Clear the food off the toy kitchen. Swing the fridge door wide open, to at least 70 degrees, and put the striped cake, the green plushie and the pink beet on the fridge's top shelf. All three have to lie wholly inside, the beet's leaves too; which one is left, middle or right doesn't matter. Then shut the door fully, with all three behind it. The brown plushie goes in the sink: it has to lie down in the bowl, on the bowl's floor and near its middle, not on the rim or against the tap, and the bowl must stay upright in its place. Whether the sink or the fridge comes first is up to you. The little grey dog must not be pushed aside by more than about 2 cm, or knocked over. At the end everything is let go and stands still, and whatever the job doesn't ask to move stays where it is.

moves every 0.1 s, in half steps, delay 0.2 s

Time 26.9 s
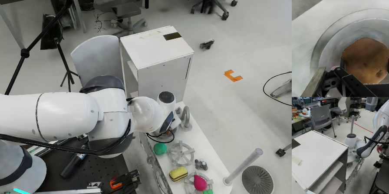C552 R525759399502599513509487599065e474615325

R500508500
R500508500
R498508501
R498508501
R498508501
R498506501
R498506501
R498506501
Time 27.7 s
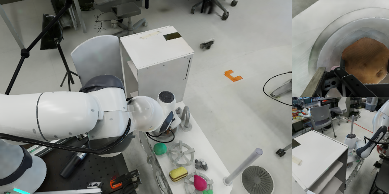C552 R525760399502599513509487599065e474615326

R498506501
R498506501
R498504501
hold
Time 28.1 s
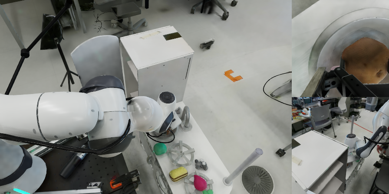C552 R525760399502599513509486599065e474615326

hold
hold
R499502503501498502519
R501502502501498502519
R501502502500500500519
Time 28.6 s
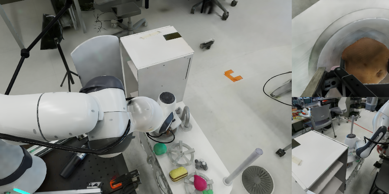C552 R525760399501599514508486599065e474616326

R498500501500500500512
R498500501
hold
hold
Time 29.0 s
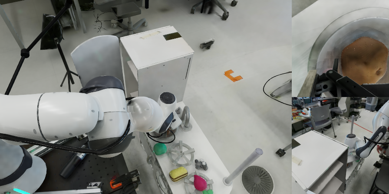C552 R525760399501599514508486599084e474616326

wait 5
R498480497
R499460494
R498422489
R496386481
R497360460497504502500
R496346439494506501500
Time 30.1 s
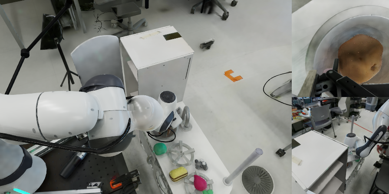C552 R527755400503599515507485599084e475611325

R501354404489512497500
R505366376484518496500
R511384347479524492500
R517396331477528488500
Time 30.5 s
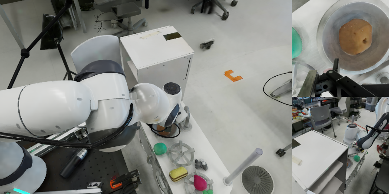C552 R532737393505599513512487598084e477594321

R525412324478534487500
R532424324480538486500
R539442327482544485500
R545456331483548487500
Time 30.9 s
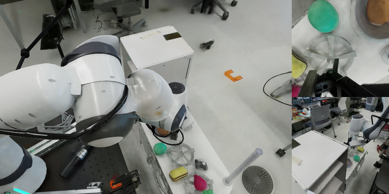C552 R540726370513599501528495596084e476579316

R550474335486552488500
R556488340487554487500
R556498349488554488500
R561506361490554487500
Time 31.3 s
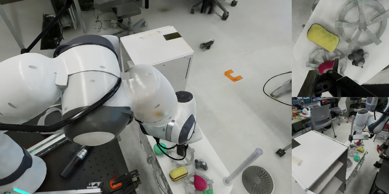C552 R550722345519598489551500586084e475573313

R554510384491548489500
R546516402491542493500
R529520429492532498500
R520520448493526500500
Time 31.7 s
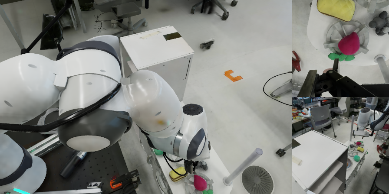C552 R560721326523595480570499571084e475574310

R506516468496516500500
R499514479497512502500
R493512485498508504500
R491510489498506504500
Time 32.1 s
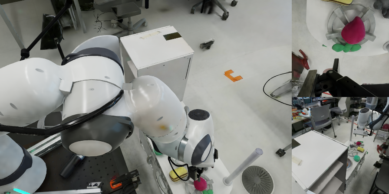C552 R563722321522595476576498565084e476577310

R491510489498504504500
R489508490498504504500
R489508490498504504500
R489508490498504504500
R489508490498504504500
R489508490498504504500
R490508492
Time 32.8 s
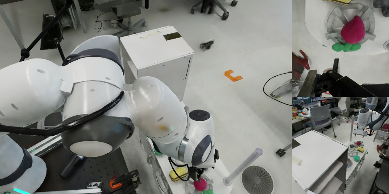C552 R564722321522595476576499565084e476577310

R492506495
R496504498
hold
hold
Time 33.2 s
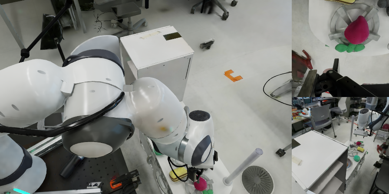C552 R562723320520595475577500563084e476577310

hold
hold
R502518499
R502538499
R503566498
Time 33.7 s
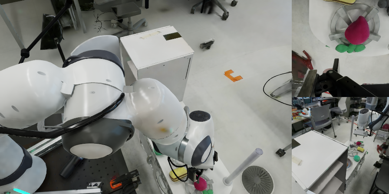C552 R562724320520595475578500563084e477579309

R505586497
R508570498
R512570497
R517562497
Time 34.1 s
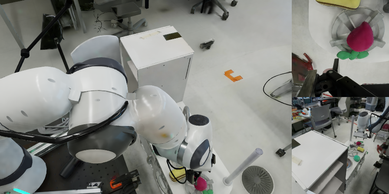C552 R561733319518595475578502562084e478585309

R520556498499498494500
R518542499499496494500
R516538500499496494500
R517532501499496494500
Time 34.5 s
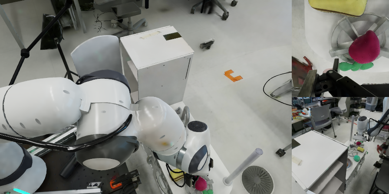C552 R561741319518595475579502562084e478593309

R515528502499496494500
R515524502500496496500
R513522502500494496500
R513516502500494496500
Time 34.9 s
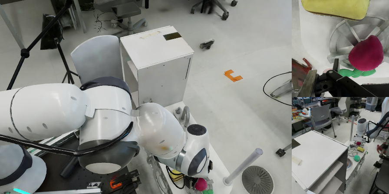C552 R562746319518595475579502561084e479598309

R511516503500494496500
R511516503500494496500
R511516503498494497500
R511512503498494497500
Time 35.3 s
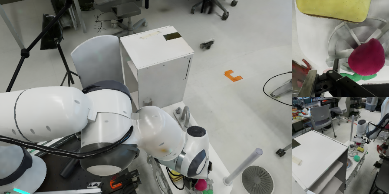C552 R562748318518595475579501561084e478601309

R509508504498494497500
R509504504498494497500
R508500502498494497500
R507500503498494497500
